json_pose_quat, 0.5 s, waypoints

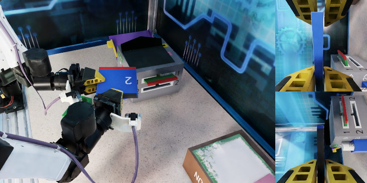R 322 -56 201, 75 66 1, 0 1 -100, 8. L 294 23 201, 93 -36 0, 0 1 -100, 8. Camera 160 -514 658, 32 67 -67, 91 -41 3
{"right": {"position": [0.322, -0.056, 0.201], "rotation": [0.646, -0.641, 0.293, -0.292], "gripper": 0.008}, "left": {"position": [0.294, 0.023, 0.201], "rotation": [0.401, -0.398, 0.585, -0.582], "gripper": 0.008}}

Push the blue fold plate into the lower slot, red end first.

{"right": {"position": [0.323, -0.056, 0.201], "rotation": [0.645, -0.642, 0.294, -0.292], "gripper": 0.000}, "left": {"position": [0.294, 0.023, 0.202], "gripper": 0.047}}
